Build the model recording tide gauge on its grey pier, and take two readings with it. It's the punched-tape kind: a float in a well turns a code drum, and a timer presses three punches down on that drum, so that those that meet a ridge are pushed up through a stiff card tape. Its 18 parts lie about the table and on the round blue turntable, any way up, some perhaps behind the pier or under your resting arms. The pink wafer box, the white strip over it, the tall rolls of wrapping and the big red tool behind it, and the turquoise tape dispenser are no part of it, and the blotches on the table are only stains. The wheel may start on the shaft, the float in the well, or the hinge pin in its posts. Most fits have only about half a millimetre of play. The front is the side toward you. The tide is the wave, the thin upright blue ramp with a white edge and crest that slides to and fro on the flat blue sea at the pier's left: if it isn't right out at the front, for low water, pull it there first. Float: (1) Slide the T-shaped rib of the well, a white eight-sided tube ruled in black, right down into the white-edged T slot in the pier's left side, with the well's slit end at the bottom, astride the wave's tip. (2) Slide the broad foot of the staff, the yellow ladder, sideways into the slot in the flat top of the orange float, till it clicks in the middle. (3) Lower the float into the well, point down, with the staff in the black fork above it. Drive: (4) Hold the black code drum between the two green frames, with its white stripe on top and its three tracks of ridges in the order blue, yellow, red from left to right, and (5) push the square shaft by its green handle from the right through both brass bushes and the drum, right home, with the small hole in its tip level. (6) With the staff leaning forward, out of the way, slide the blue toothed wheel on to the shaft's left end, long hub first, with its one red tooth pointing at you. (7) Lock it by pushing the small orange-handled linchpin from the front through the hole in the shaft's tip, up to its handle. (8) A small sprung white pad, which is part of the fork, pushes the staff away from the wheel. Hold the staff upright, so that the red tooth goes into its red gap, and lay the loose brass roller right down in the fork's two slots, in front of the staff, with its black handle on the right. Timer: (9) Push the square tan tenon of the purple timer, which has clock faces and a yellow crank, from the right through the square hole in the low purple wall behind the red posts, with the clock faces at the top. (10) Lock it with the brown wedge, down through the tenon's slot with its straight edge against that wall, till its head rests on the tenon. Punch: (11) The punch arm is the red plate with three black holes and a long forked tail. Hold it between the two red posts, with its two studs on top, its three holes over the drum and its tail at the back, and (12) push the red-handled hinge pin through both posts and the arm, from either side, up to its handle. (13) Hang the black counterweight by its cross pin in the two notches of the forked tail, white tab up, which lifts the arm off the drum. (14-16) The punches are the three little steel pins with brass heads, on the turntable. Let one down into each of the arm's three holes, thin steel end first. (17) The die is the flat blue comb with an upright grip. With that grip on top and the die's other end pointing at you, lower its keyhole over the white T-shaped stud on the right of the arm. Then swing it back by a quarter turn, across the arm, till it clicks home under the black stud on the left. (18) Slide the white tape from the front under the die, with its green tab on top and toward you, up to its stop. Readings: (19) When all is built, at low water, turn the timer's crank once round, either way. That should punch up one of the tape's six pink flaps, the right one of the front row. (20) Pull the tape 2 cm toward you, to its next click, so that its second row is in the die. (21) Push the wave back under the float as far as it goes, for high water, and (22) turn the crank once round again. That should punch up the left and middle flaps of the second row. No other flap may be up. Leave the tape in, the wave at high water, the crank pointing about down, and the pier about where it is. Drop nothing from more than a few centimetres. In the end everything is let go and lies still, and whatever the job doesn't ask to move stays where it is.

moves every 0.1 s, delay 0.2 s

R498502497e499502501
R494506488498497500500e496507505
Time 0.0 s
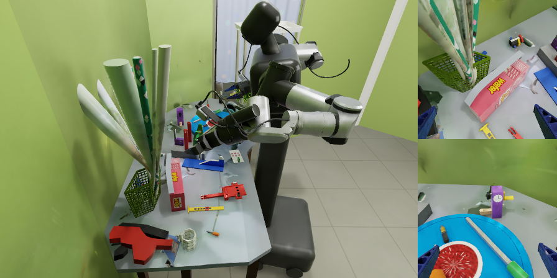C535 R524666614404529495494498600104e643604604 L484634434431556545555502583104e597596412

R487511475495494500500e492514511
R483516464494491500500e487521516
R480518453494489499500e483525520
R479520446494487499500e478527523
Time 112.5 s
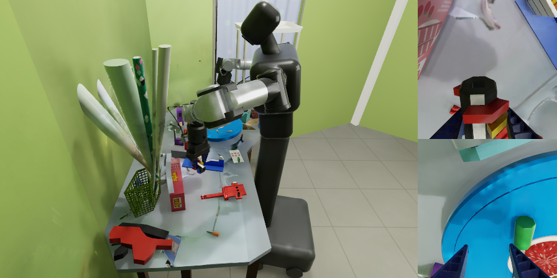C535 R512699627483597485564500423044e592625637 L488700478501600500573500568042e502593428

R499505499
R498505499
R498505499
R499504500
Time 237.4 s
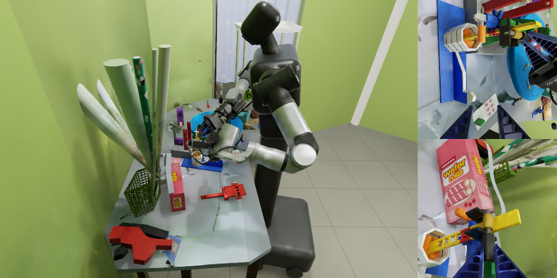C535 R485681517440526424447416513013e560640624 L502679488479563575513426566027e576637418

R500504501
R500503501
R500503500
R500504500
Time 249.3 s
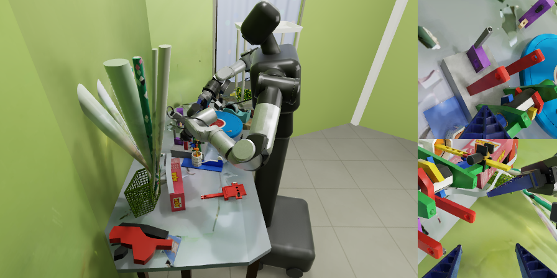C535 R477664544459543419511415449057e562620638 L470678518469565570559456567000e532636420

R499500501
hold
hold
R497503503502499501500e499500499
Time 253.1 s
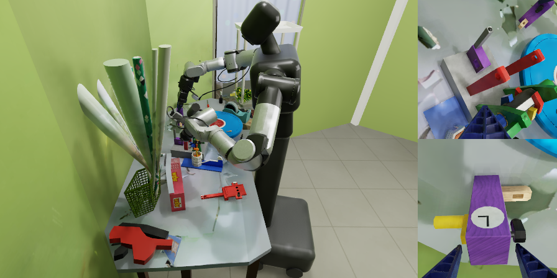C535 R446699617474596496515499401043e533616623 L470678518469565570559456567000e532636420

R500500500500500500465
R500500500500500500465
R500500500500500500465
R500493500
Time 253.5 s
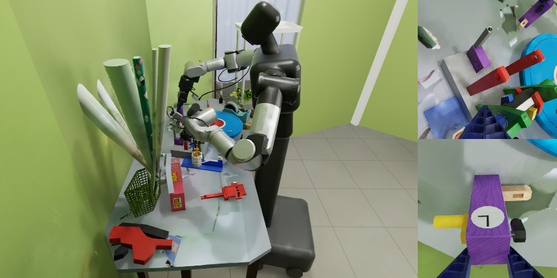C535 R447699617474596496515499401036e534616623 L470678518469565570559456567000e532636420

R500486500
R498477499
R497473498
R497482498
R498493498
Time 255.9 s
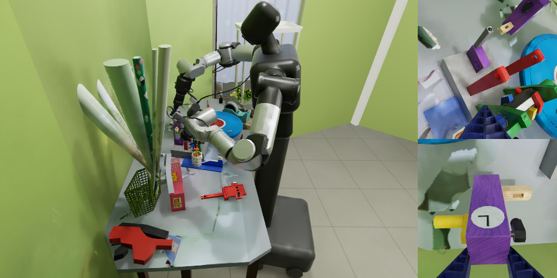C535 R447685578474597498494496400036e524604616 L470678518469565570559456567000e532636420

R515501475502505500490e492488489
R515501479502504500490e492489489
R515501483502504501490e494489490
R513502488502504501490e495491492
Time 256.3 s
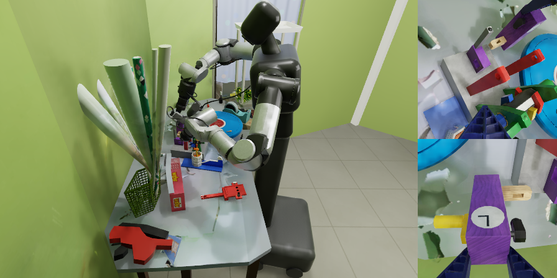C535 R454685567475597501485497401036e520599611 L470678518469565570559456567000e532636420

R511502491502503500490e496493492
R507501495e497495494
R504500497501501500490e498496497
R502500499e499498498
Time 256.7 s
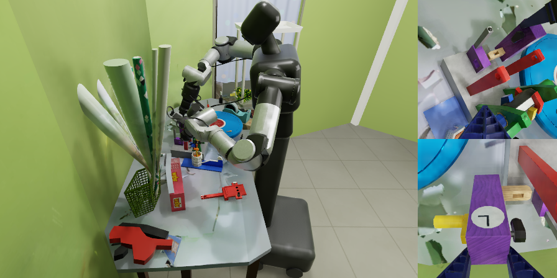C535 R458686563475597505480499402036e518596609 L470678518469565570559456567000e532636420

hold
hold
hold
hold
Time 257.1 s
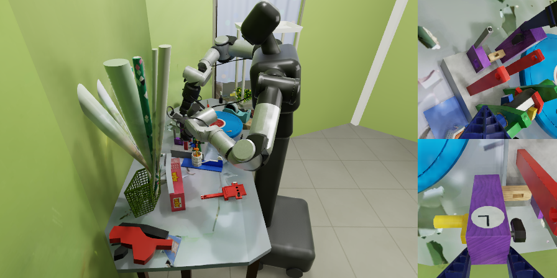C535 R459686562475597505479500402036e518595608 L470678518469565570559456567000e532636420

R500500499
R499499497
R498499496
R498499498
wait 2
R499499498
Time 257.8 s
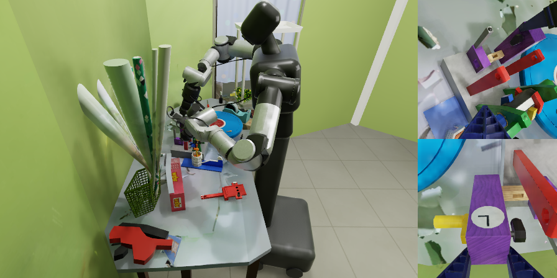C535 R459686561475597505479500402036e517595607 L470678518469565570559456567000e532636420

R498500496
R498500496
R499500498
R499499498
R498500497
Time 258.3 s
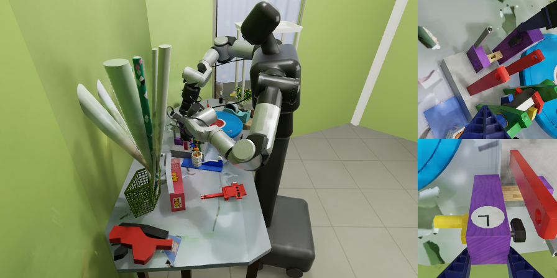C535 R458686560475597505479500402036e517596606 L470678518469565570559456567000e532636420

R498500496
R498500496
R498500496
R498500495
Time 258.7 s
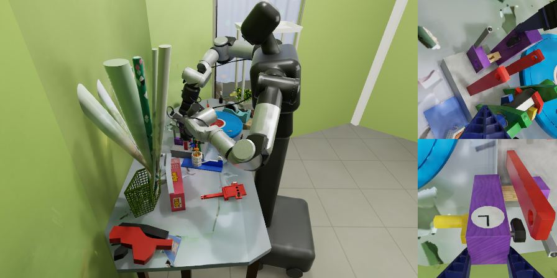C535 R458686559475597505479500402036e517596605 L470678518469565570559456567000e532636420

R499500497
hold
hold
hold
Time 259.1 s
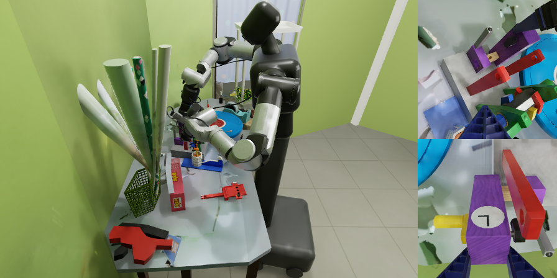C535 R457686557475597505479500402036e516596603 L470678518469565570559456567000e532636420

R500500498
R499500496
R499500495
R499500495
R499500495
R499500495
R499500495
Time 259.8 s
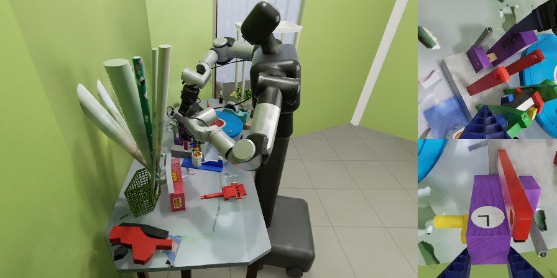C535 R457686555475597505479500402036e515596602 L470678518469565570559456567000e532636420

R499500495
R499500496
R499500496
R499500495
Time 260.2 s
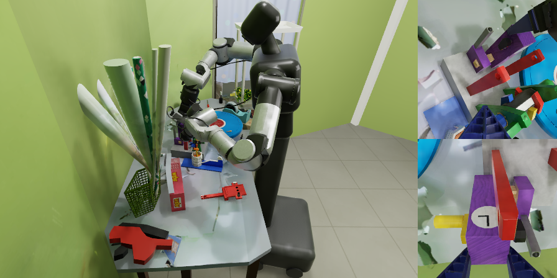C535 R457686554475597505479500402036e515597600 L470678518469565570559456567000e532636420

R499500495
R499500495
R499500495
R499500495
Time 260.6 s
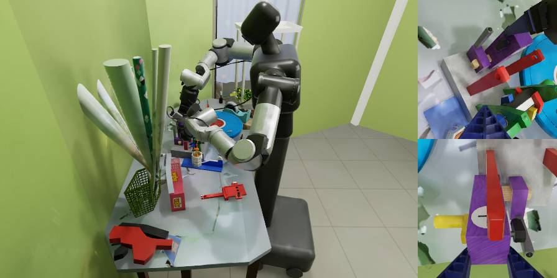C535 R456686552475597505479500402036e514597599 L470678518469565570559456567000e532636420

R499500496
R499500496
R499500495
R499500495
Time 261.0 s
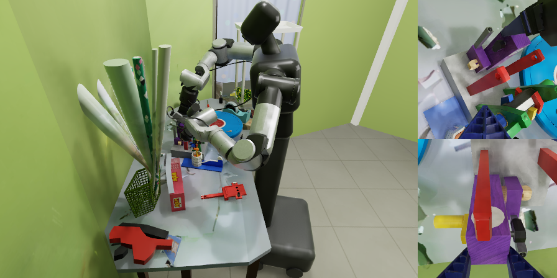C535 R456686550475597505479500402036e514597597 L470678518469565570559456567000e532636420

R499500496
R500500498
hold
hold
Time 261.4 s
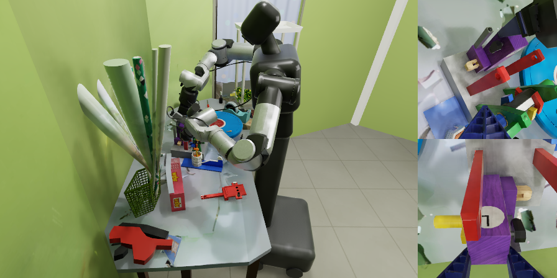C535 R456686549475597505479500402036e514597596 L470678518469565570559456567000e532636420

hold
R500500499500499501517
R500500499500499501517
R500500499500499500514
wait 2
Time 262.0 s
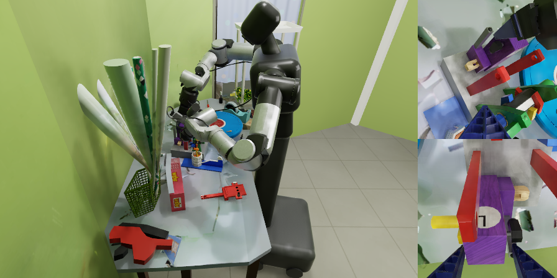C535 R456686548474596505480499402051e514597596 L470678518469565570559456567000e532636420

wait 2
R502492500
R504483500
R500474501
R496470504
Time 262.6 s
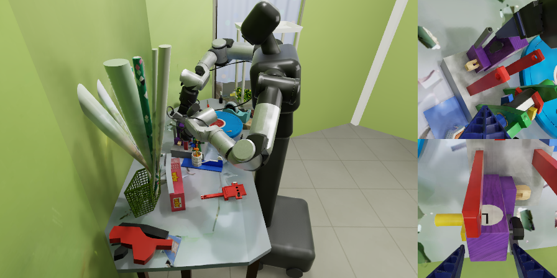C535 R456683549474596505480500402051e514595597 L470678518469565570559456567000e532636420

R488473508499500500488
R482478510499500500488
R487488508500501501493e500488498
R495496503e500491498
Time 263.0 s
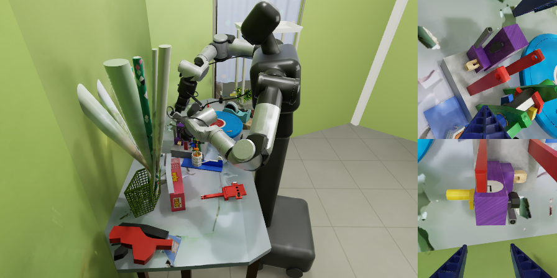C535 R452673551475597504481500402041e514590598 L470678518469565570559456567000e532636420

hold
hold
hold
hold
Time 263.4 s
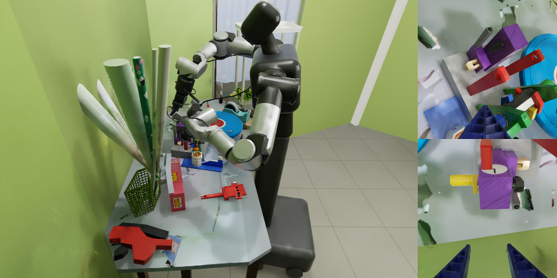C535 R451671552474596505480499402040e515589600 L470678518469565570559456567000e532636420

R498507512499503499500e502503506
R492524546496512498500e508512524
R492547596493523497500e519523546
R504566641494531496500e533530561
R509545595498520497500e523520537
R526546608500521498500e530517537
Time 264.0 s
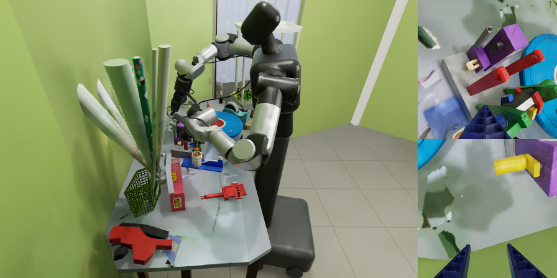C535 R449687587477597503454492412040e522594613 L470678518469565570559456567000e532636420

R547553649501527500500e547518548
R547542621505521497500e535513534
R552528596505516498500e532507525
R558522604506516501500e537505526
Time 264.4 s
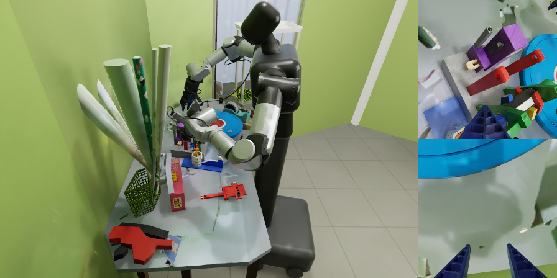C535 R464706636483598513429496430040e536601630 L470678518469565570559456567000e532636420

R564519600508516498500e533503521
R525507534503505499500e512501507
R503501505
hold
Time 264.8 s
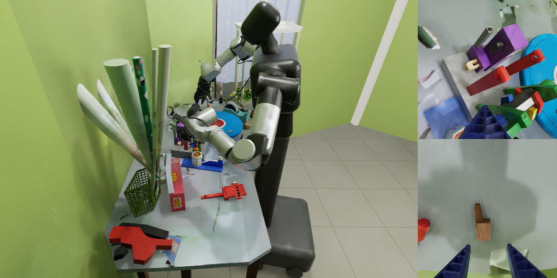C535 R482711666485596522418500442040e546602637 L470678518469565570559456567000e532636420

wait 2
R502502500
R502504499501501501500
R502504499
R503503498
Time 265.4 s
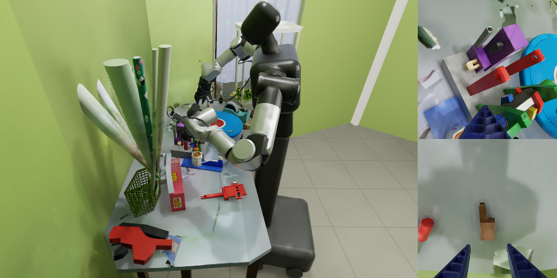C535 R482712666484596523418500443040e547603637 L470678518469565570559456567000e532636420

R502503500
R500504501
R500505502
R500505502
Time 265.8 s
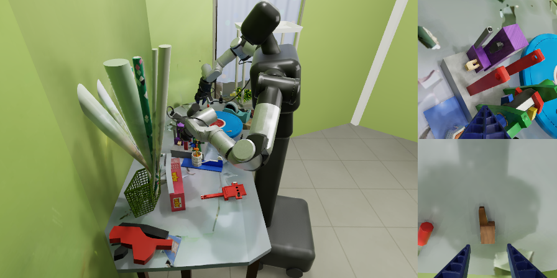C535 R482713665484596523418500443040e547603637 L470678518469565570559456567000e532636420

R500505502
R499505501
R499504501
R499503501
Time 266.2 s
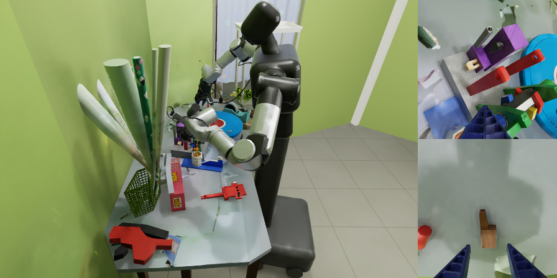C535 R482715666484596523418500443040e546605636 L470678518469565570559456567000e532636420

R499503501
R499504501
R499505501
R499505502
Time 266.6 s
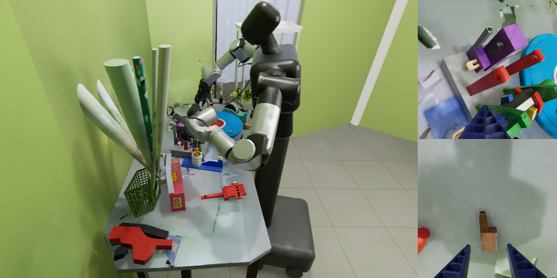C535 R482717666484596523418500443040e545606636 L470678518469565570559456567000e532636420

R499504501
R499504501
R499504501
R499504502
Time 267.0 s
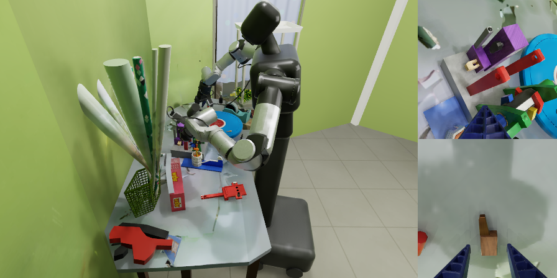C535 R481719667484596523418500443040e545608635 L470678518469565570559456567000e532636420

R499504502
R499504501
R499504501
R499504501
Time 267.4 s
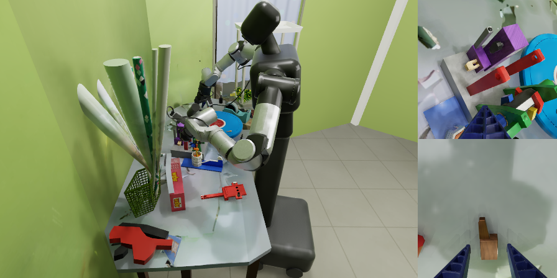C535 R481720667484596523418500443040e544610634 L470678518469565570559456567000e532636420

R500503501
hold
R500501500
R499502500
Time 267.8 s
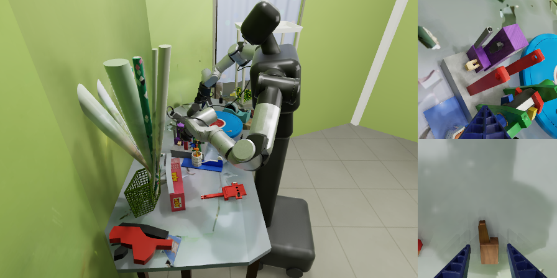C535 R481721668484596523418500443040e544611633 L470678518469565570559456567000e532636420

R499502500
hold
hold
hold
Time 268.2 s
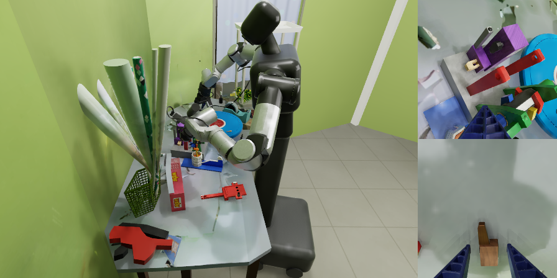C535 R481722668484596523418500443040e544611633 L470678518469565570559456567000e532636420

hold
R500500500500500500460
R500500500500500500460
R500500500500500500475
R500500500500500500482
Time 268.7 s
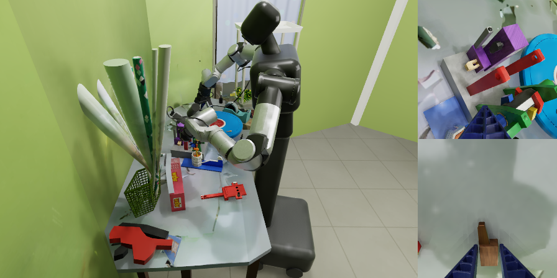C535 R481722668484596523418500443019e544611633 L470678518469565570559456567000e532636420

R500500500500500500482
R500500500500500500482
R500491500
R500482500
R499470500
R500464499
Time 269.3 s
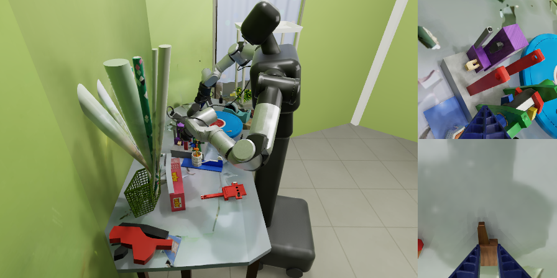C535 R481718668484596523417500444019e545608635 L470678518469565570559456567000e532636420

R498462499
R498463498
R498478498
R498492498
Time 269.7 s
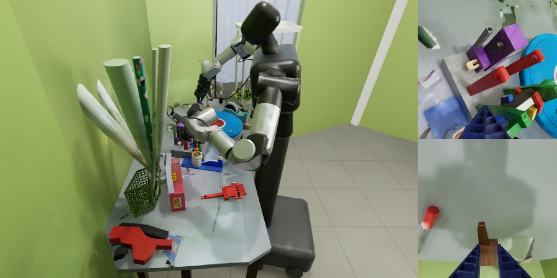C535 R481704668485596523418500443019e548600638 L470678518469565570559456567000e532636420

hold
hold
hold
hold
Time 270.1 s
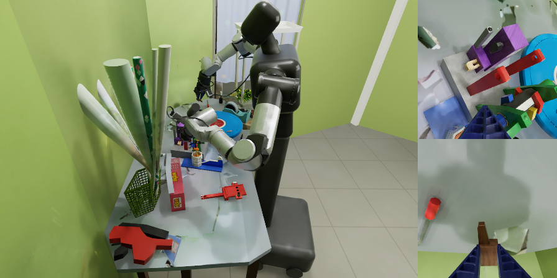C535 R481702667484596523418500443019e549597639 L470678518469565570559456567000e532636420

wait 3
R499500498500498500490e501500500
R496500489499495500490e500500500
R491500475498490499490e498500499
R486499462497484498490e497501498
R482496449496479499490e496501498
R480493440495475499490e496501498
